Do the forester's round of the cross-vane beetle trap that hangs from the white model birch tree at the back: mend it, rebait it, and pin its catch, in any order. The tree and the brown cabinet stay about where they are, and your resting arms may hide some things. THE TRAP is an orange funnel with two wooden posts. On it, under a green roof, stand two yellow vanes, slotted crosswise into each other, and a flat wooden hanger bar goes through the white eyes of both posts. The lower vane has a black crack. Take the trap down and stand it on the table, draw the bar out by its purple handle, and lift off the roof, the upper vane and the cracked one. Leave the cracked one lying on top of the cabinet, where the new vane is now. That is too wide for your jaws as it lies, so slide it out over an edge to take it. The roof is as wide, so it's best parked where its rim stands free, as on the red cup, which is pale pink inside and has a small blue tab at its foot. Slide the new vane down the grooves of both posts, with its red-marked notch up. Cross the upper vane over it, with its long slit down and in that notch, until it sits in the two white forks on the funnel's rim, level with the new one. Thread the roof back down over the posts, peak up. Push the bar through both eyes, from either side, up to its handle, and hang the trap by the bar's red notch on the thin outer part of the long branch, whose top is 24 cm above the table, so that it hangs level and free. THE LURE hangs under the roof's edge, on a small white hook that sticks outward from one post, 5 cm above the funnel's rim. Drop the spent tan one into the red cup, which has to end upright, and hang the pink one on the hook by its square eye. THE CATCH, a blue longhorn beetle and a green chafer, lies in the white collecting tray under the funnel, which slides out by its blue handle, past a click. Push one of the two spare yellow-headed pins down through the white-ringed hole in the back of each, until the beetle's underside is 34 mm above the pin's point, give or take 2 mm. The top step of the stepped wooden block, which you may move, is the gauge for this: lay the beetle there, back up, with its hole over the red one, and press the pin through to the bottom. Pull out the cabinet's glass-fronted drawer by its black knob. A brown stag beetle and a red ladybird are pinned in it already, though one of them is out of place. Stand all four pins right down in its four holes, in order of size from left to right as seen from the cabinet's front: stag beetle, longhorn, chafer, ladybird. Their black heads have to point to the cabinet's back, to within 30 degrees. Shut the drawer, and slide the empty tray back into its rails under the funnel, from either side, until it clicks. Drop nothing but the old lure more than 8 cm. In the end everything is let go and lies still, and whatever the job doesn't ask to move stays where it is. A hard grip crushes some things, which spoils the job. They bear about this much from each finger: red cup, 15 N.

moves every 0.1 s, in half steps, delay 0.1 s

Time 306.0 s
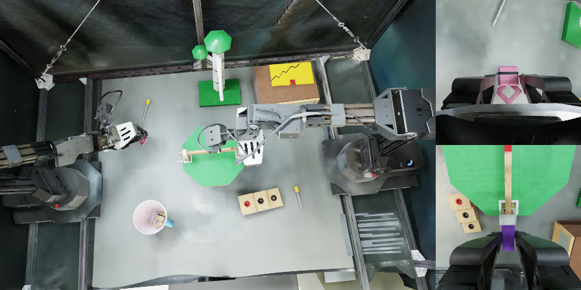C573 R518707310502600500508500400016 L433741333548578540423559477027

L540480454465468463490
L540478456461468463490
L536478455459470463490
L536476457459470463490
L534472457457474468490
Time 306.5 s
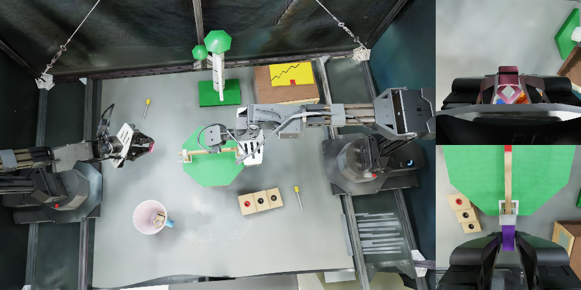C573 R518707310502600500508500400016 L441737323561573531459563434027

L532470457455476468490
L533468459455478470490
L531468459455480472490
L529466459455482472490
L529464461455482472490
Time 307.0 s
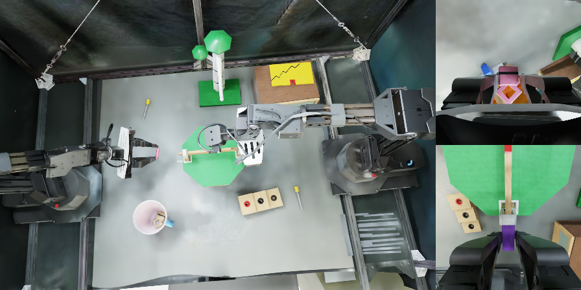C573 R518707310502600500508500400016 L447732315571567522490541409027

L525464464456482474490
L525466464458484476490
L526476472464490483490
L528486475471492486490
L531500485483496491490
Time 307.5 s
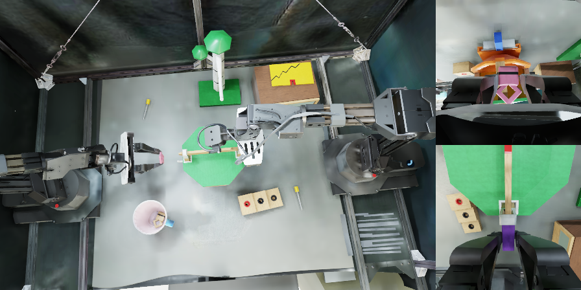C573 R518707310502600500508500400016 L452727309579560513510508401027

L534506493493498493490
L536508501
L536508501
L528500502
L520492498
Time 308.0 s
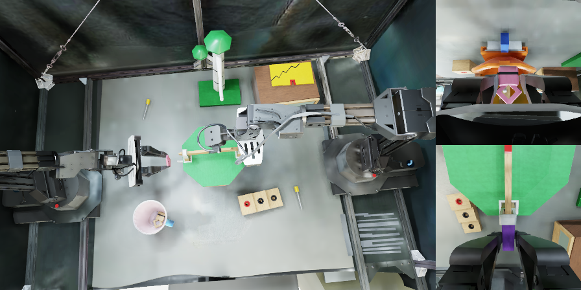C573 R518707310502600500508500400016 L457731307580559511512502401027

L514488501
L514488497
L514488499
L512488499
L512488499
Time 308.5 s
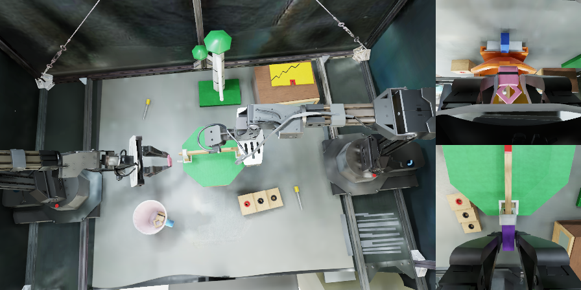C573 R518707310502600500508500400016 L457731307580559511513501401027

L512486499
L512486499
L512486499
L512486499
L512486499
L512486499
L512488499
L512488499
L512488499
L512486499
L512486499
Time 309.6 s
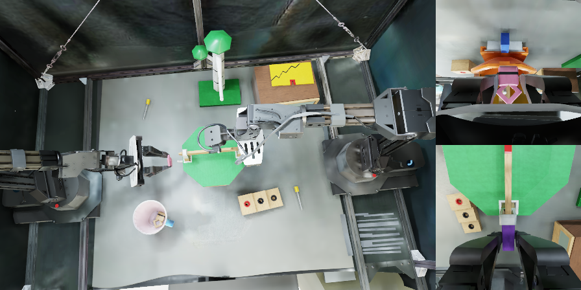C573 R518707310502600500508500400016 L457731307580559511513501401027

L512488499
L512486499
L512488499
L512486499
L512486499
L512486499
L512486499
L516488499502504496490
L520488496501504494490
L524486496501504492490
L528482496501504490490
L530482495503504490490
L530484495503504492490
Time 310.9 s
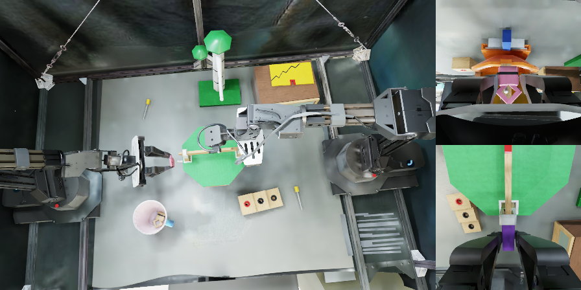C573 R518707310502600500508500400016 L459731307582557510512500401027

L524484496503504494490
L524486496501504494490
L526488498503504494490
L526490498504504496490
L526492498
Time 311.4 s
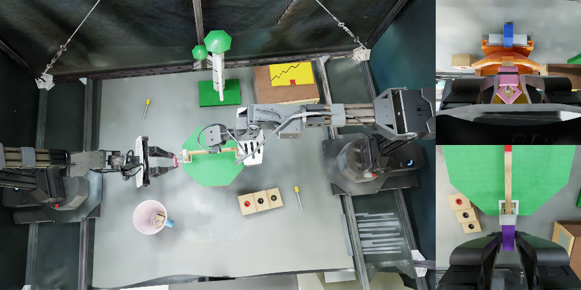C573 R518707310502600500508500400016 L463731307583556509511500401027

L526494500
L526494498
L526492498504502496490
L528492500504502496490
L528492500502502496490
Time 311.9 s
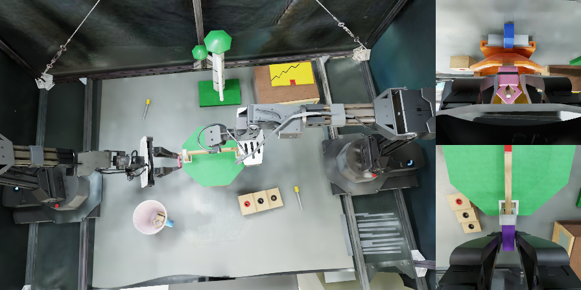C573 R518707310502600500508500400016 L466733307582556509511500401027

L528490500501502494490
L524488496503504494490
L518486496503504494490
L514484497504504496490
L512484497504504496490
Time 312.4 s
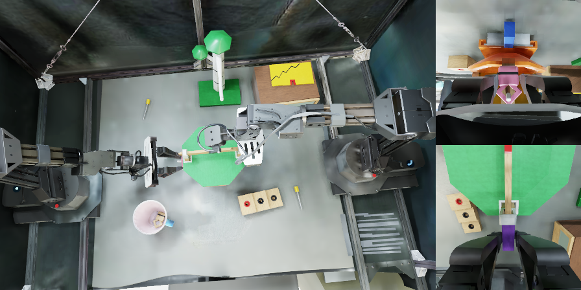C573 R518707310502600500508500400016 L468734307583556509511500401027

L512486497
L512484499
L512484499504502496490
L512482499
L512482499501502494490
L514482497501502494490
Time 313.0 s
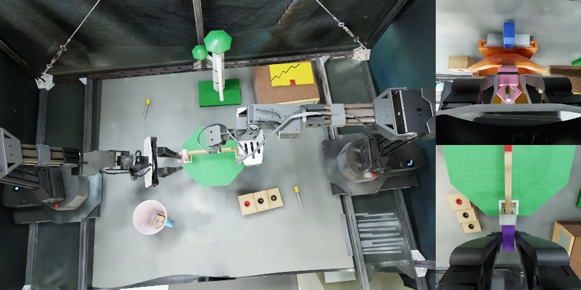C573 R518707310502600500508500400016 L468734307582556509511500401027

L512484499503502494490
L512484497504502496490
L512484499504502496490
L510486497504504496490
L512484497503504494490
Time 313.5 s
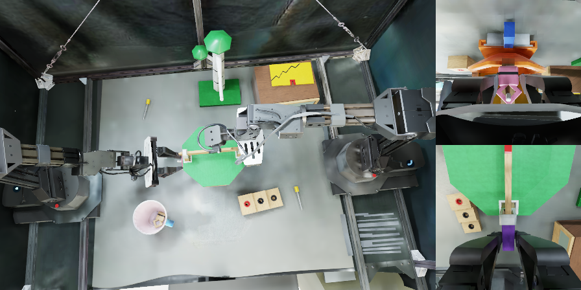C573 R518707310502600500508500400016 L468734307582556509511500401027

L512482499503502494490
L512486499
L510486499
L510488497
L512484497
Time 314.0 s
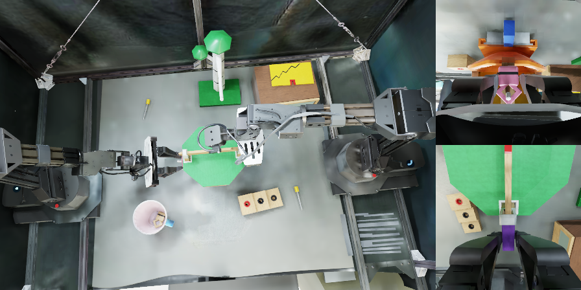C573 R518707310502600500508500400016 L468733307583555509511500401027

L510486497
L510488497
L510486497504504496490
L512486497504504496490
L510486497
L510486497
L510486499
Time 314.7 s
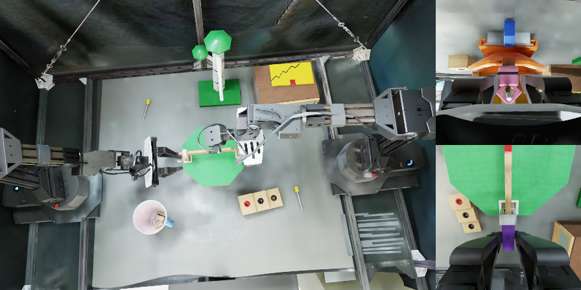C573 R518707310502600500508500400016 L468733307583555509511500401027

R500500500500500500521 L510486499502502496519
R500500500500500500521 L510486497502502496519
R500500500500500500516 L510486499502502496516
L510486499
L512484499
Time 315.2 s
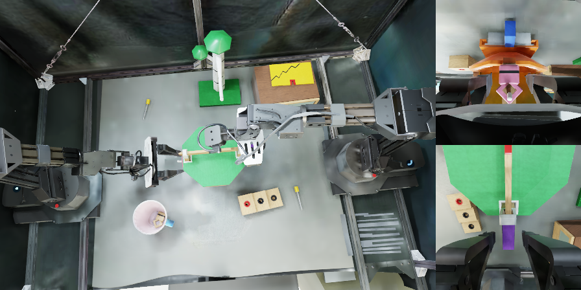C573 R518707310501600500508500400035 L468733307583556508510500401045

L510486499
L510486499
L512484499
L512484499
L512484499
L510486499
L496476498
L480468498
R500478500 L468464497504504498500
R498458500 L462468497506504499500
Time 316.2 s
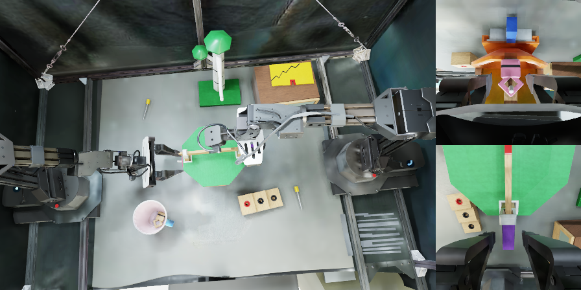C573 R518707310502600500508499400035 L466730306583555508510500400045

R480442500501500506500 L466476499521516506500
R460436499499500514500 L470482499533526513500
R433450496496500522500 L473486516552532518500
R415468493494500527500 L479484532566534520500
R415488495494502525500 L488476547574532518500
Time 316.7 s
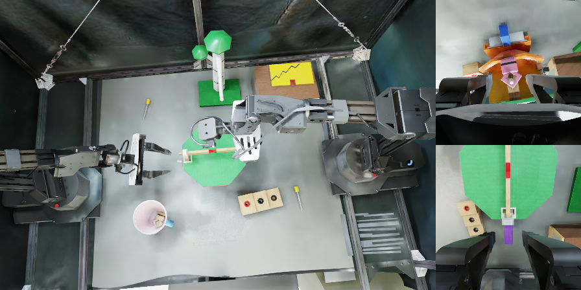C573 R511696310493600499508499400035 L458727307579561508494520402045

R423502497494502521500 L493468553578530515500
R446516499495500512500 L494470549578530515500
R464524501497500508500 L494474545576530518500
R478532502 L493482539574530522500
R488538505 L491488533573532526500
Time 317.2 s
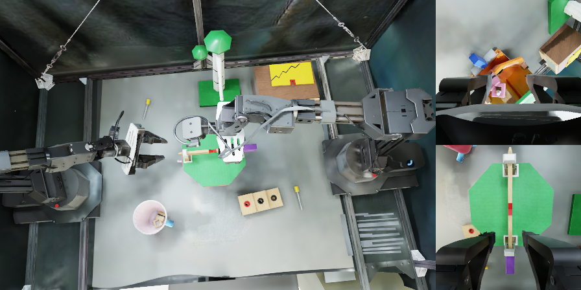C573 R499697308481598495508497400035 L454724317573564525468564430045

R496532504 L485498533571532530500
R498520504 L477506538569530534500
R499514506 L466512549567524536500
R498510504 L457516558568522538500
R498510504 L456508572573522536500
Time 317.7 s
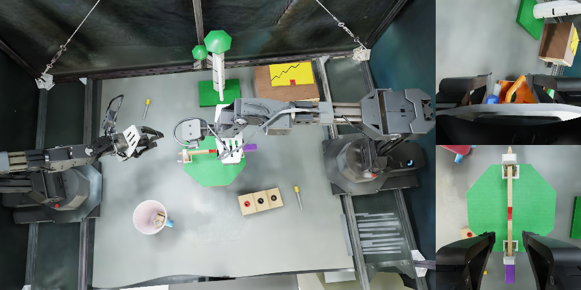C573 R498701308480598495508497400035 L448726327563563546437576483045

R500510504 L457498582575522536500
R500506504 L467478587579522527500
R500508504 L479462586578524521500
R498506504 L494450573576532516500
R498506504 L505444560573536514500
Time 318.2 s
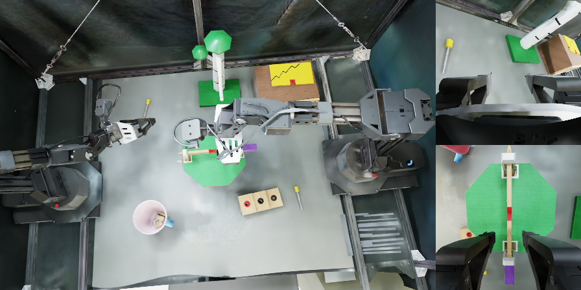C573 R498701308480598495508497400035 L441721344562543565426560531045

R500504502 L517442539569544512500
R500504504 L526442526565550510500
R500504502 L531446507559556509500
R500504504 L534446497557562509500
R498506502 L533452487551568510500
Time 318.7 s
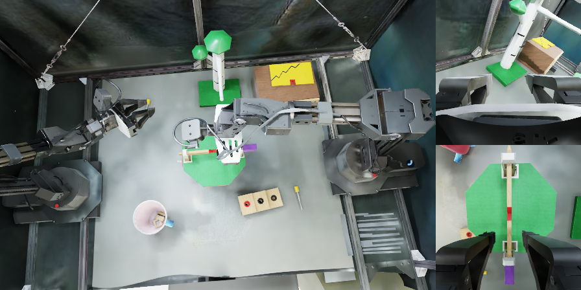C573 R498701308480598495508497400035 L446711348582521553443531576045

R500504502 L526462478547572514500
L508480473538570519500
L493492470532568523500
L480502476524556522500
L474508482518546521500
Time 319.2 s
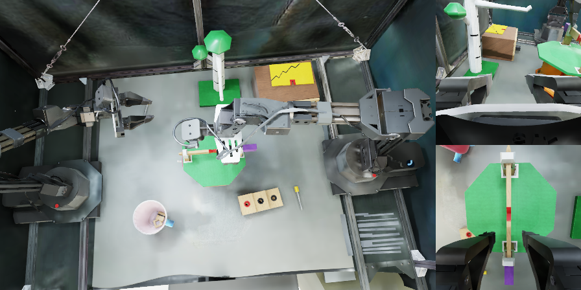C573 R498701308481598495508497400035 L447710342596525515482508598045

L483502491513528513500
L494492501508514505500
L500488504506506499500
L503486508506502497500
L503486510506500497500
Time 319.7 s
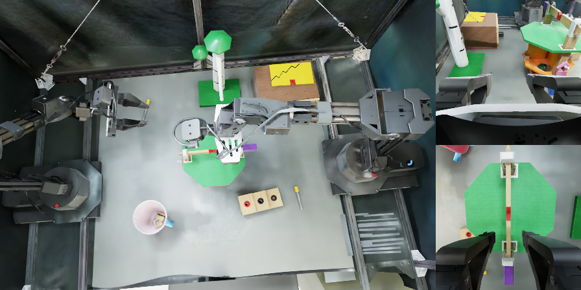C573 R498701309481598495508497400035 L443712339595532501498503600045

L503484508506500495500
L503486510506500497500
L503486508506500497500
L503486510506500495500
L503486508506500495500
L503486508506500497500
L503484508506500497500
L503486508506500497500
L503486506506502497500
L503484506506502497500
L503484508506500495500
L503484510506500495500
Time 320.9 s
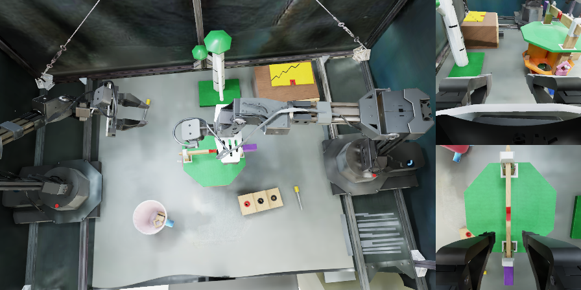C573 R498702309481598495508497400035 L443712339595533501498503600045

L503484508506500495500
L503486508506500497500
L503486508506500497500
L503484508506500497500
L503486508506500497500
L503486508506502497500
L503484508508502497500
L503484508506500495500
R500508500500502498500 L503484508506500495500
R500512500 L503486508506500495500
R500514500 L503486508506500497500
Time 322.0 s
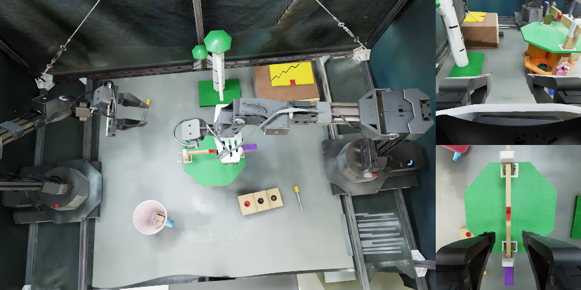C573 R498702309481598495508496400035 L443712339595532501498503600045

R500514498 L503486508506500497500
R498516498 L503486506506500497500
R498516498 L503486506506500497500
R498516498 L503486506506502497500
R498516498 L503486506506502497500
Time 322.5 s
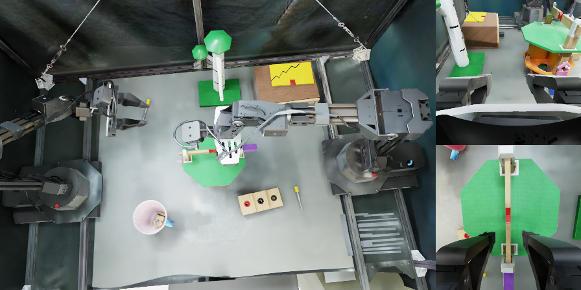C573 R498706309482598495508496400035 L443712340595533501498503600045

R498514498 L503486508506500495500
R496514496 L503484508506500495500
R494514497 L503486508506500495500
R494514497 L503486508506500497500
R496508496 L503488508
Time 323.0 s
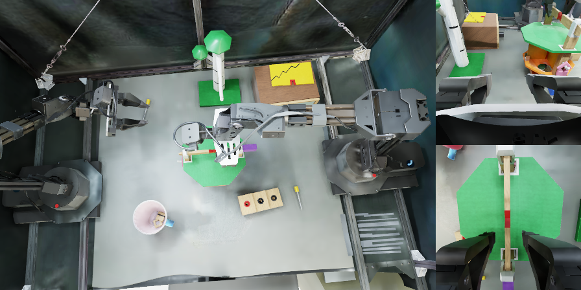C573 R497709309482598495508496400035 L443712339595532501498503600045

R498502496 L503486506506500497500
L503486506506500497500
L503486506506502497500
L503486506506502495500
L503486506506500495500
L503486508
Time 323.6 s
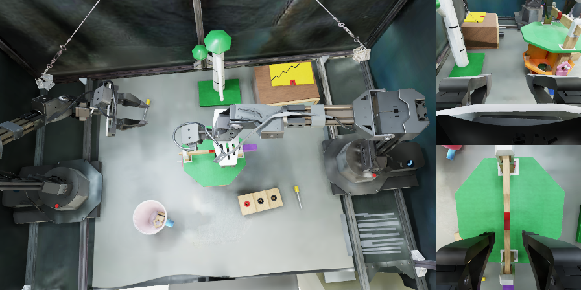C573 R497709309482598495507496400035 L443712339595532501498503600045

L503488508506500497500
L503488506506502497500
L503486506506500497500
L503488506
L503488506
L503486506506502497500
L503486506506502497500
L503486506506500497500
L503486508506500495500
L503484508506500495500
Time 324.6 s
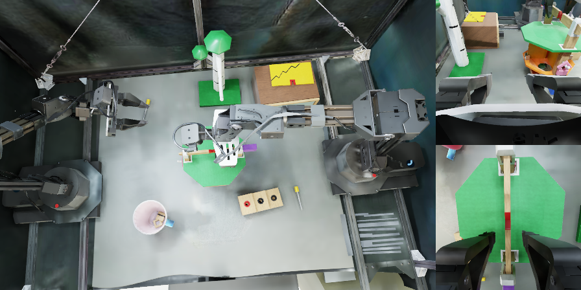C573 R497709308482598495507496400035 L443712340595532501498503600045

L503486506
L503486506506500497500
L503486506
L503486506506500497500
L503488506506500497500
L503488506
L503486506
L503486506
R500500502500500500464 L503486506
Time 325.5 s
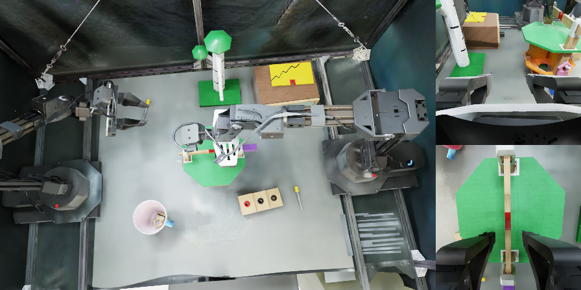C573 R497709308482598495507496400035 L443712340595532502497503600045

R500500502500500500464 L503486506506502495500
R500502502500500500479 L503486506506502495500
R500502500500500500494 L503488506
R500500502500500500494 L503490508
R500500500500500500494 L503490508
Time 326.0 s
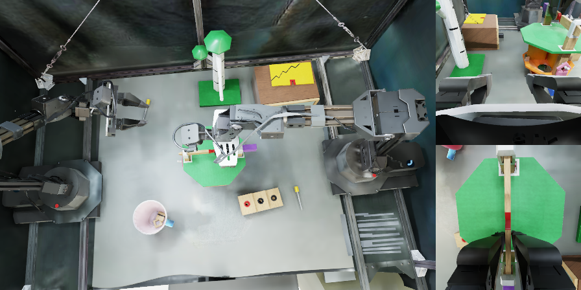C573 R497709308481598495508497400007 L443712340595532501498502600045

L503490508
L503490506
L503490506
L503490506
L503490506
L503490506
R500482502 L503488508
R500466500 L503490508
R501450506 L500492504
R501438512 L500492504
R507430536501502506494 L500494504
R517428555501504508494 L500494504
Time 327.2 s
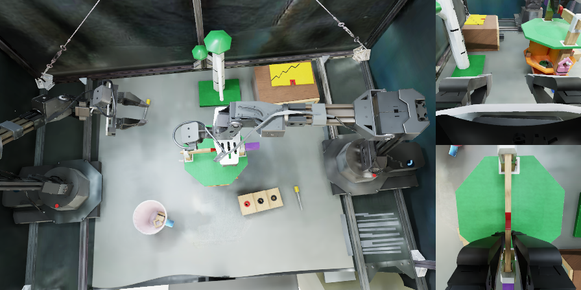C573 R499705309485599495508496400007 L444711340595531501498502600045

R528424572501506510494 L500494504
R534422573499506510494 L500494504
R524438550499504510494 L500492504
R509438539501502510494 L502492504
R501434534501500510494 L500494504
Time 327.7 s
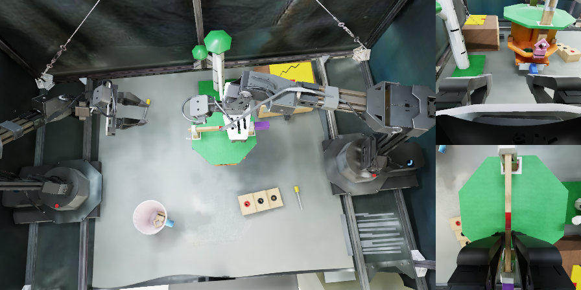C573 R505696322485599496505496400007 L443711340595531501498502600045

R499442536501500510494 L500494504
R497456538501500508494 L500494504
R495472537501500508494 L502494502
R493482539501500506494 L502494504
R493490537 L502494504
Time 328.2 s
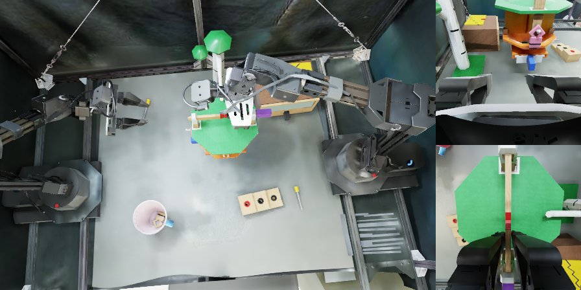C573 R505690328484599496506497400007 L444711340595531501498501600045

R493492531 L500494504
R494490525501502506494 L500496502
R493486515501500506494 L500494502
R491488515501500506494 L500496504
R491490517501500506494 L500496502
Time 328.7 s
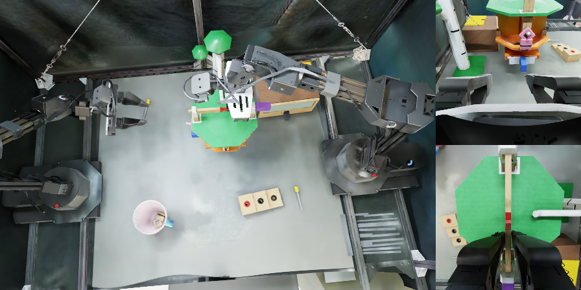C573 R505691332484599496506497400007 L444711340595531501498501600045

R492490523501502506494 L502494502
R492488523501502506494 L500496502
R493488515501500506494 L500496502
R493486509499500506494 L500496504
R493484507499500506494 L500496502
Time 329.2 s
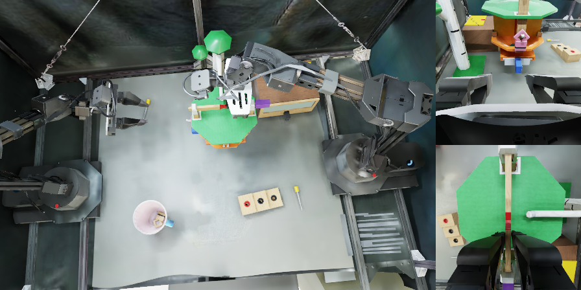C573 R505692335484599496506497400007 L444711340595531501498501600045

R495484506501502506494 L500496502
R495484506501502506494 L500496504
R495484506501502506494 L500496502
R495484506501500506494 L502496502
R495484506501500506494 L500496502
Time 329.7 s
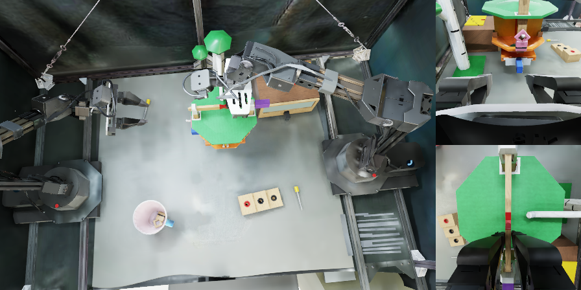C573 R505692335484599495506496400007 L444711340595531501498501600045

R495484506501502506494 L500496504
R495484506501502506494 L502496502
R495486506501502506494 L500496502
R495484506501500506494 L500496502
R495484506501500506494 L500496502
R495484506501502506494 L502496502
R495484506501502506494 L500496502
